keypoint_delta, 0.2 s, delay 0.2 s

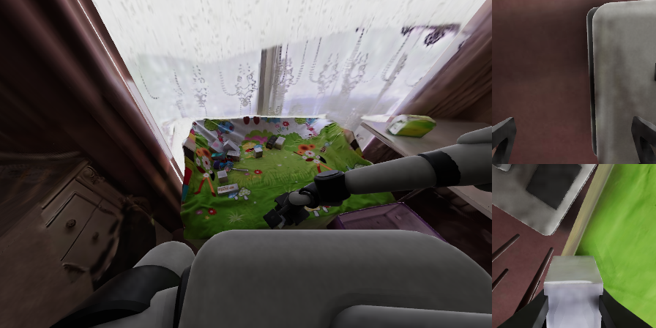R 136 508 204, -15 98 -9, -55 0 84, 28. L -232 833 27, 1 98 21, 100 0 -6, 89. Base. Camera 535, 0 72 69, 100 0 0

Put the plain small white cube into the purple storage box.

R500495501497500507502500499 L500500500495500500504500500 B500500500
